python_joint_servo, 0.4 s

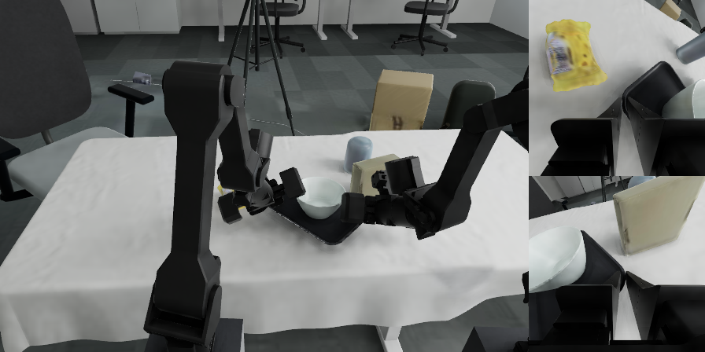R joints 26 118 35 47 6 20, 387 -77 49, 76 26 -60, 16 -96 -21, 7. L joints -13 113 42 22 3 -31, 405 149 50, 63 -20 -75, 16 -91 38, 6. Camera -318 136 612, 83 2 -56, 3 -100 1
right.servo_j([0.460, 2.068, 0.605, 0.814, 0.107, 0.350])
right.gripper.move(0.007)
left.servo_j([-0.219, 1.967, 0.728, 0.392, 0.053, -0.539])
left.gripper.move(0.006)

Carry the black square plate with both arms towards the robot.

right.servo_j([0.460, 2.162, 0.616, 0.889, 0.105, 0.349])
right.gripper.move(0.000)
left.servo_j([-0.215, 2.053, 0.724, 0.481, 0.063, -0.542])
left.gripper.move(0.000)
